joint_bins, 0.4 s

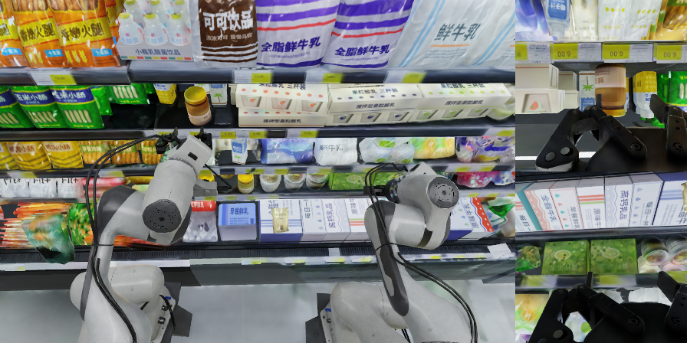R joints -4 -63 -6 -161 -4 127 -9, 350 -425 605, 48 -1 -88, -3 100 -2, 87. L joints 10 -71 -32 -146 -9 144 -24, 372 186 831, 91 10 -40, -11 99 1, 68. Camera -134 -28 1462, 52 2 -85, 7 -100 2

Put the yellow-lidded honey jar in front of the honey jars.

128 128 128 128 128 128 128 253 129 129 127 130 128 126 127 197
